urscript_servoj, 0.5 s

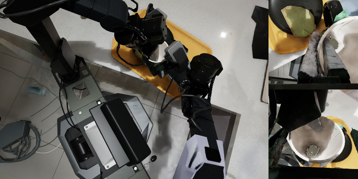R joints 49 128 -98 -7 41 -27, 303 168 243, -9 95 -31, 99 10 3, 100. L joints -34 89 -66 37 22 -43, 295 213 214, 47 4 -88, 23 -97 7, 9. Camera 112 -12 812, 10 18 -98, 87 -49 0
servoj([0.8595, 2.2427, -1.7120, -0.1148, 0.7145, -0.4714]) # right
rq_move(2) # right
servoj([-0.5910, 1.5509, -1.1539, 0.6525, 0.3880, -0.7530]) # left
rq_move(231) # left

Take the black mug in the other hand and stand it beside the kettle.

servoj([0.7903, 2.1360, -1.5645, -0.0801, 0.7536, -0.5207]) # right
rq_move(1) # right
servoj([-0.5978, 1.5074, -1.1280, 0.7102, 0.4456, -0.9049]) # left
rq_move(255) # left
